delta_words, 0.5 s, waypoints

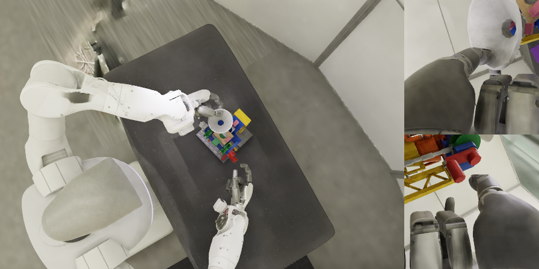R 133 1100 41, -34 -36 87, -52 -70 -49, 38, tips -51 -74 197, -46 -118 196, -23 -77 97, -4 -81 91, 15 -88 82. L 67 947 233, 74 59 -32, -15 61 78, 0, tips -37 93 190, -38 100 189, -21 75 100, -1 76 94, 18 83 84. Camera 1322, 0 99 16, 100 0 0

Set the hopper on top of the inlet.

R tipaway 0 open 2t500500500i500500500 L right 6 down 6 near 14 cw 1 close 1t500499501
